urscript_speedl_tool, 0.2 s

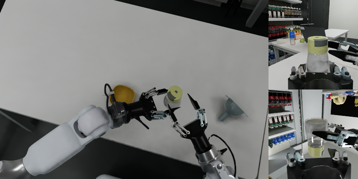R 143 1023 299, -46 -27 84, -88 -1 -48, 72. L 135 1077 320, 91 26 31, 33 -1 -94, 62. Camera 1272, 0 95 31, 100 0 0

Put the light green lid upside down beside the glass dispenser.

speedl(in_tool([0.002, -0.002, 0.081, 0.00, 0.00, 0.00]), a=5) # right
rq_move(52) # right
speedl(in_tool([-0.002, -0.001, 0.000, 0.00, -0.01, 0.02]), a=5) # left
rq_move(194) # left
